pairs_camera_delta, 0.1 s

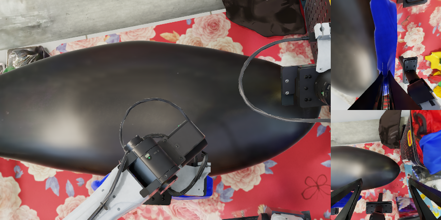R 264 -63 772, -3 -27 96, 99 -10 0, 98. L -21 146 870, 0 26 97, -4 96 -26, 9. Camera 1237, 0 -26 -97

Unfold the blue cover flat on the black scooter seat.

R: position x=+0 y=+0 z=+0 | L: position x=-1 y=-3 z=+0 rotation rx=+0.1 ry=+0.0 rz=+0.2 grip=-9
